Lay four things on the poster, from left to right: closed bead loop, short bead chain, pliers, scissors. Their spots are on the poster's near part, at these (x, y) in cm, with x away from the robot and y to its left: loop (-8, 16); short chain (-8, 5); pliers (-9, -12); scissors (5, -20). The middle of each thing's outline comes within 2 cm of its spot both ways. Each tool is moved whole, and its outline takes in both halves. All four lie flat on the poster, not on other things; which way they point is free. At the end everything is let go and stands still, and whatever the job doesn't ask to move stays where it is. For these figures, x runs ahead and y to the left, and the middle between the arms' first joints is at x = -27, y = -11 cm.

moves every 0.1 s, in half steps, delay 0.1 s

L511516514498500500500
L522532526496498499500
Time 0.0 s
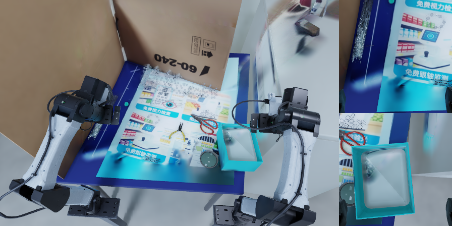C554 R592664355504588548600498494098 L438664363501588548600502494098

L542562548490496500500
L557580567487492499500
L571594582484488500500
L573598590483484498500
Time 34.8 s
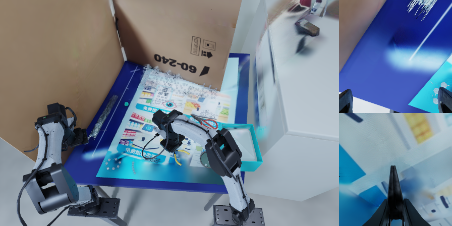C554 R506728355505600496566500575015 L398707350494599514593500537084

R459484413507406511500
R459494405507412511500
R464512424507440511500
R469526448507464511500
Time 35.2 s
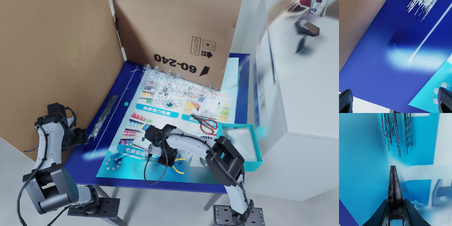C554 R501730339505600497525502597016 L398707350494599514593500537084

R475526481507486513500
R482518500507496511500
R481502508507498511500
R483494506504498509500
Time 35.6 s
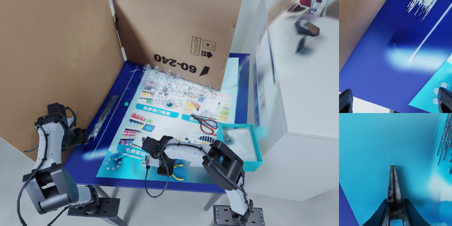C554 R499736334504600499514501599016 L398707350494599514593500537084

R488492503503498505500
R494492499
R494492499
R496492501
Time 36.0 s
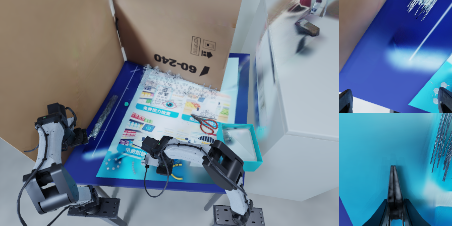C554 R498737334502600500514500599016 L398707350494599514593500537084

R496492501
R498492500
R498492500
R498492500
R498492500
R498492500
R498492500
R498494500
R498496500
hold
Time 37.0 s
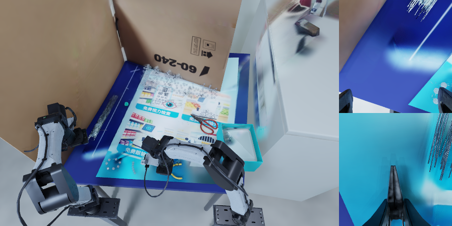C554 R497736335501600501514499599016 L398707350494599514593500537084

hold
hold
R500500500498500500514
R500500500498500500514
R500500500498500500510
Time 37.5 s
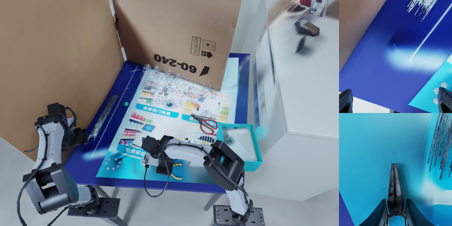C554 R497736335501600501514499599024 L398707350494599514593500537084

hold
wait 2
R500476500
R500454500
R518426523500504502500
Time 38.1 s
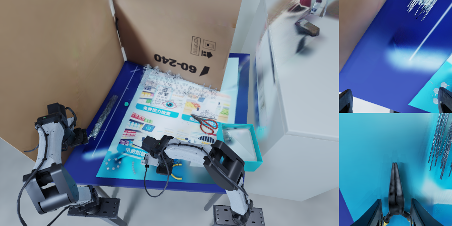C554 R497735335502600500513499599029 L398707350494599514593500537084

R535410543
R569422576500514498511
R593444597497522497511
R607472606494528493506
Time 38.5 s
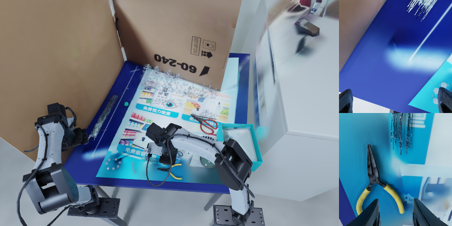C554 R502722344498600503519498598037 L398707350494599514593500537084

R610486608494530493500
R601492608495532495500
R597502609495532495500
R597516609492534494500
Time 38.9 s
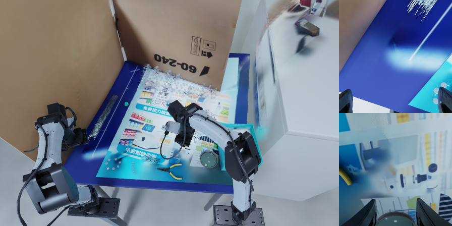C554 R520715364498600504538497592040 L398707350494599514593500537084

R599524608490534494500
R597526609490532494500
R597526607491530496500
R586532593489524496500
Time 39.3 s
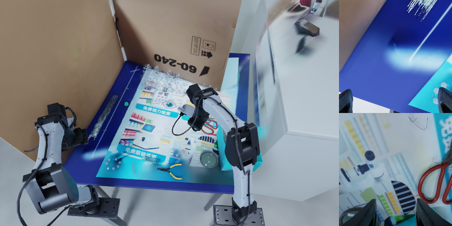C554 R536715384499600505557497582040 L398707350494599514593500537084

R578536576489518496500
R552548545487510497500
R534556521487504497500
R515548503487500497500
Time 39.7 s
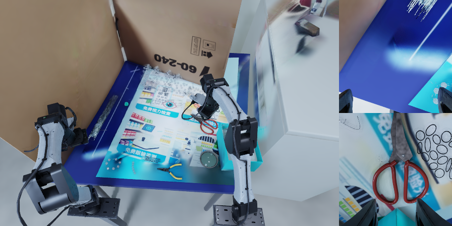C554 R548717399500600505566497575040 L398707350494599514593500537084

R506538499489498498500
R500530498491498498500
R500528498493500497500
R500528498493500497500
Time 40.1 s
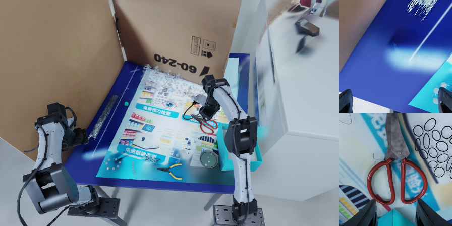C554 R550719399500600503565498576040 L398707350494599514593500537084

R501530498491500498500
R501526498493500497500
R500518498
R500506498
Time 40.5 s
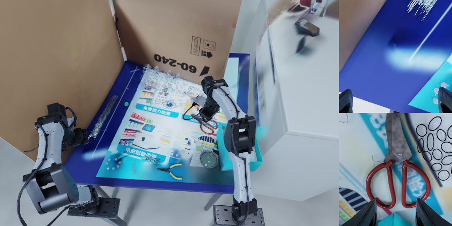C554 R550722399501600500565499576040 L398707350494599514593500537084

hold
hold
R504520499
R506542499500498500500
R508564500
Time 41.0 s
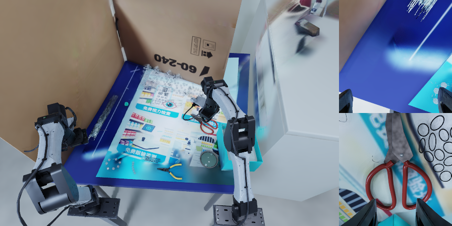C554 R550724398501600499565500576040 L398707350494599514593500537084

R508568506
R502552516509496502500
R500540518509498502500
R500522518509498502500
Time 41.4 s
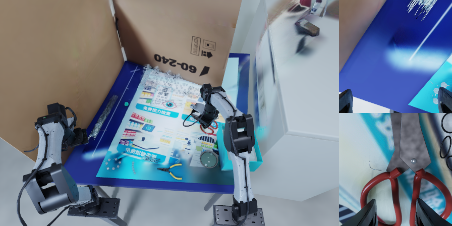C554 R551733396502600496564502577040 L398707350494599514593500537084

R501514514507500503500
R502512508
R503512503
R504510501
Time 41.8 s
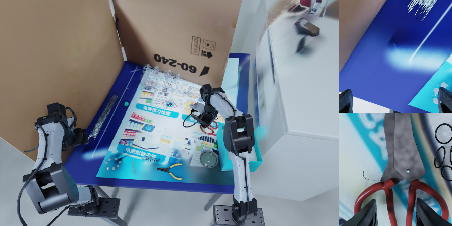C554 R550735398501600499564500577040 L398707350494599514593500537084

R504508501
R502504501
R503500503
hold
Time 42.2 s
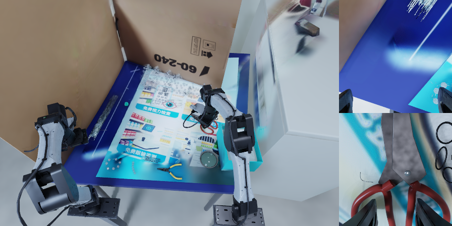C554 R550736398501600500564500577040 L398707350494599514593500537084

hold
hold
hold
R498498500500500500495
R500498500500500500495
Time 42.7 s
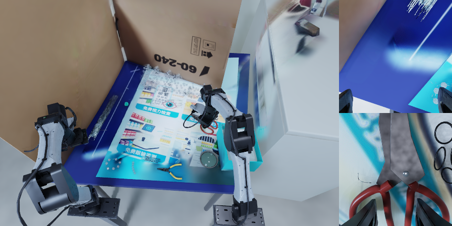C554 R551737398501600500564500577039 L398707350494599514593500537084

R500498500500500500490
R500498500500500500490
R500498500500500500490
R500498500500500500490
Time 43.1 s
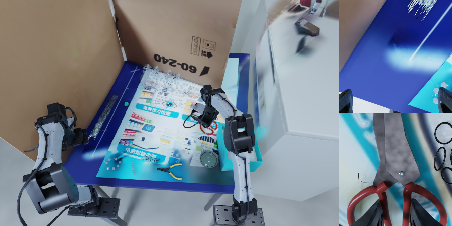C554 R551737398501600500564500577028 L398707350494599514593500537084

R500498500500500500495
R500498500500500500495
R500482500500500500495
R500466500500500500505
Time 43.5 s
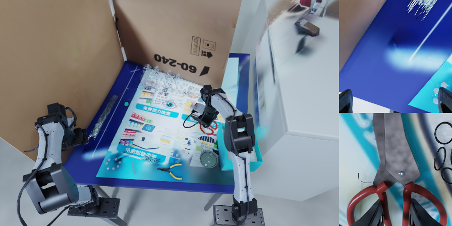C554 R551737398501600500564500577028 L398707350494599514593500537084

R500442500
R499422502
R498436500
R501458494
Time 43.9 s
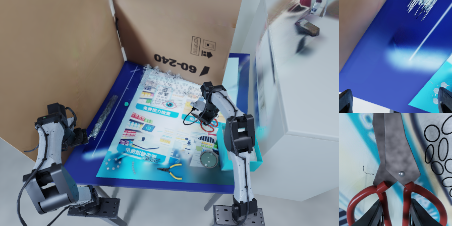C554 R550730399500600500564499577028 L398707350494599514593500537084

R502478489
R501480494
R500480498
R498480500
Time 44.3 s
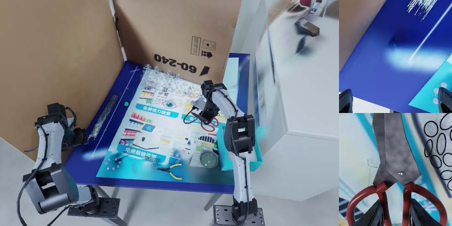C554 R551729398501600498564501577028 L398707350494599514593500537084

R499482502
R499482504
R499486504
R499486504
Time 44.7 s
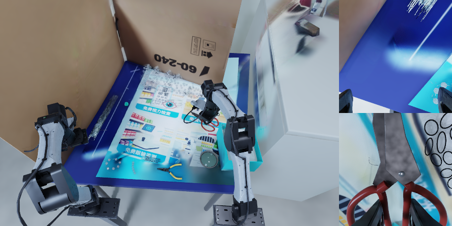C554 R551728398501600498564501577028 L398707350494599514593500537084

R499490502
R499492502
R500496500
hold
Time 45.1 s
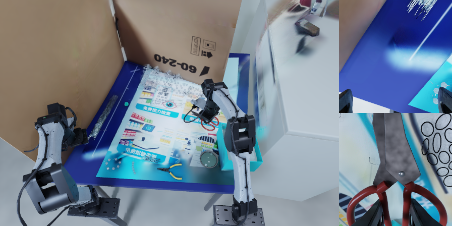C554 R551726399501600500564500577028 L398707350494599514593500537084

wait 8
R484494493500506498500
R466486487500514498500
R439484469500532498500
R413484455500546500500
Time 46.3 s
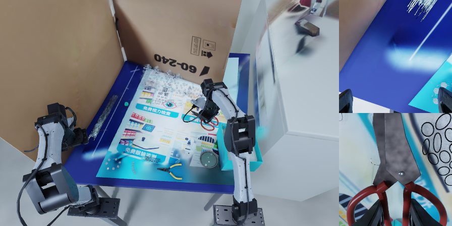C554 R550726398501600500566500575028 L398707350494599514593500537084

R399486429500566500500
R398496417500582500500
R411506402502596500500
R420512396504602499500
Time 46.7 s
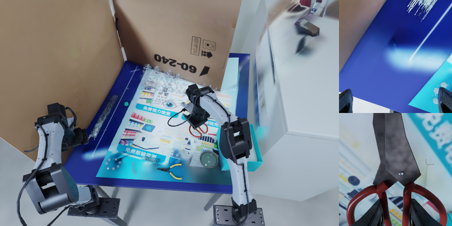C554 R533724385501600498584500555028 L398707350494599514593500537084

R440522395504596501500
R452528402507586503500
R470546435509564502500
R479560464509542502500
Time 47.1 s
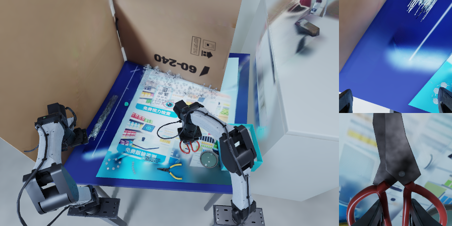C554 R524726364502600496598499519028 L398707350494599514593500537084

R485560495509526502500
R488552509507516503500
R490532517507510503500
R493524514504506501500
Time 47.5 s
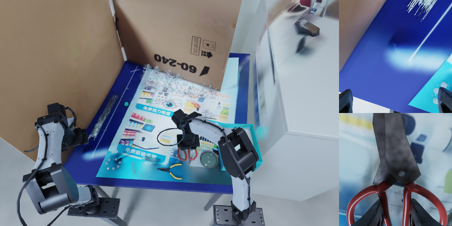C554 R523733360500600498600500506028 L398707350494599514593500537084

R496522507
R501522504
R502522501
R502522501499504494500
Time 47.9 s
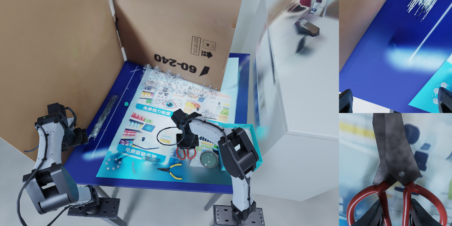C554 R522733361499600500600501505028 L398707350494599514593500537084

R502520500
R504520499
R504514499
R502506501
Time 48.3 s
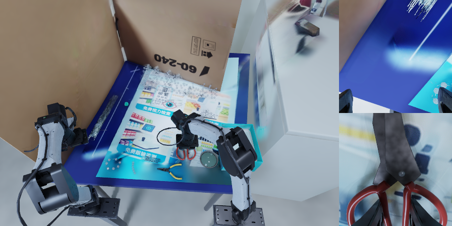C554 R522735361499600499600501504028 L398707350494599514593500537084

hold
hold
hold
hold
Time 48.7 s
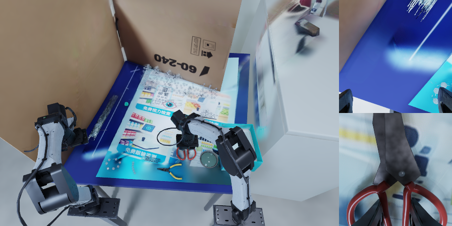C554 R522736361500600499600500503028 L398707350494599514593500537084

hold
R500500498500498500514
R500498500500498502514
R500498500500498502510
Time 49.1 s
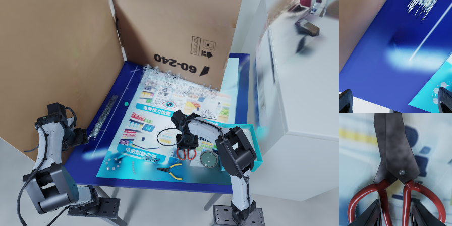C554 R522736361501600499600499503036 L398707350494599514593500537084

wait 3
R500478498
R500458498
R501424496502494501500
R501390498507490504500
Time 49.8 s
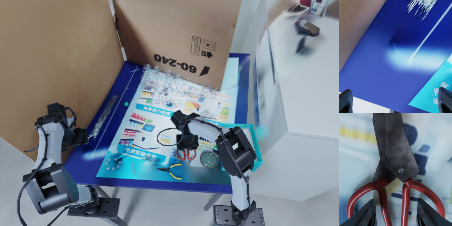C554 R523735361501600499600499504042 L398707350494599514593500537084

R519372475516476508500
R537370448523464511500
R554404426521460511500
R559438418518462508500
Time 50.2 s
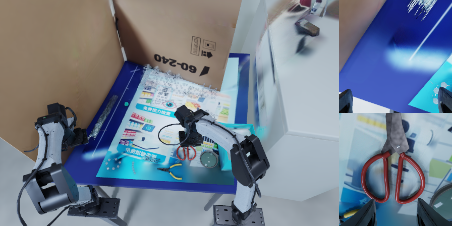C554 R525718357495600507599504514042 L398707350494599514593500537084

R548472435512470505500
R534486453509476504500
R515490478507486503500
R503490493505492505500
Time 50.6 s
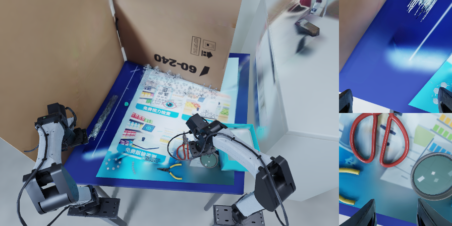C554 R533713346493599511596504528042 L398707350494599514593500537084

R497490503505496505500
R497492503505498503500
R496492501
R497490503
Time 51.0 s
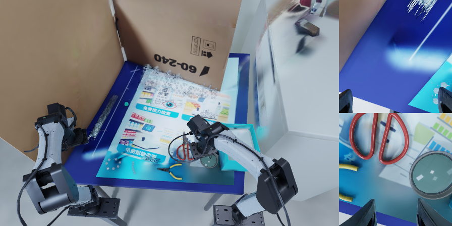C554 R534713345492599512595504531042 L398707350494599514593500537084

R499492502
R499494502
hold
hold
